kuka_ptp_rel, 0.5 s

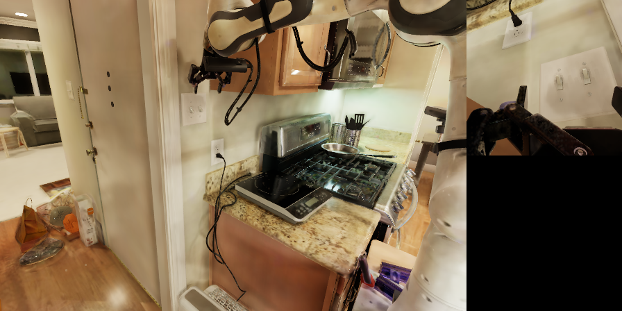R joints -15 10 10 -91 -18 131 31, 732 -112 470, 47 -26 -84, 48 87 0, 88. Camera 134 526 533, 56 -76 -33, -80 -60 3

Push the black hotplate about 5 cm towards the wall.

PTP_REL {A1 -0.33, A2 -10.48, A3 -0.68, A4 -13.03, A5 4.86, A6 2.08, A7 1.67}
GRIP(88.0)
